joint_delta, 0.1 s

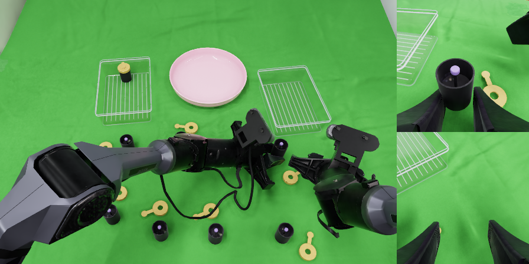R joints 23 99 -37 82 -32 -46, 367 -273 80, 67 -26 -69, -37 -93 -1, 49. L joints -39 142 -95 66 -26 -51, 413 -170 47, 34 -81 -48, -92 -39 0, 27. Camera 9 -25 688, 57 4 -82, 6 -100 0

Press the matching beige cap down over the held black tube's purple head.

R565504499497497506501 L541401676470408599487
